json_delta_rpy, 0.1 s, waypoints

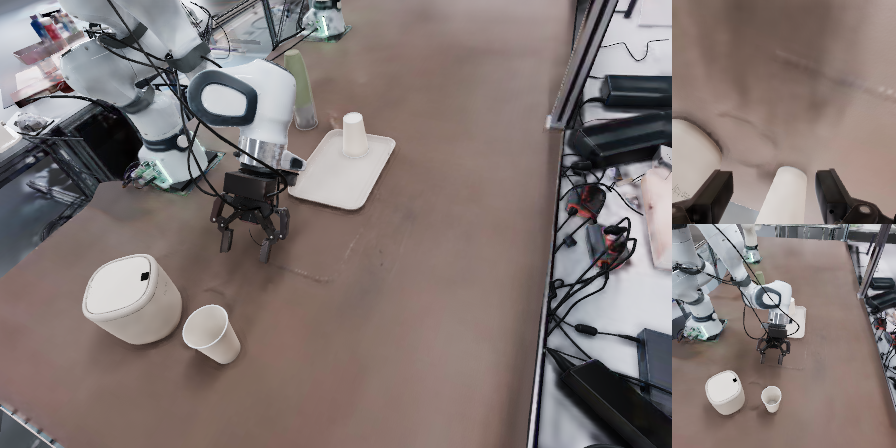R 430 -254 95, -7 -62 -79, 94 21 -25, 63. Camera 841 -537 651, -36 56 -75, 90 41 -12

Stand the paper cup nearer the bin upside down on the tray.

{"arm": {"position": {"x": 7.2, "y": -23.4, "z": 3.6}, "rotation": {"roll": -1.5, "pitch": -2.3, "yaw": 0.8}}}
